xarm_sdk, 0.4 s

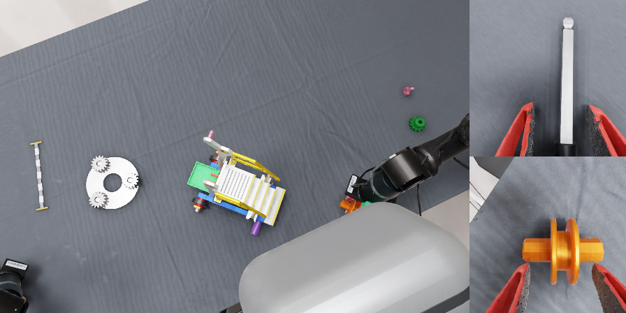R 167 -248 54, -11 13 -98, 78 62 -1, 49. L 387 602 18, 42 38 -82, 67 -74 1, 37. Camera 217 68 923, 21 -10 -97, -44 -90 0
right.set_servo_cartesian([166.8, -248.5, 54.2, -179.6, -10.0, 128.5])
right.set_gripper_position(466)
left.set_servo_cartesian([387.1, 601.8, 17.7, 179.6, -34.5, 42.5])
left.set_gripper_position(350)

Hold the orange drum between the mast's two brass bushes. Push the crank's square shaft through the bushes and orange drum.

right.set_servo_cartesian([166.5, -247.7, 49.2, -179.9, -10.3, 128.7])
right.set_gripper_position(463)
left.set_servo_cartesian([389.8, 602.0, 13.9, 179.7, -34.5, 42.1])
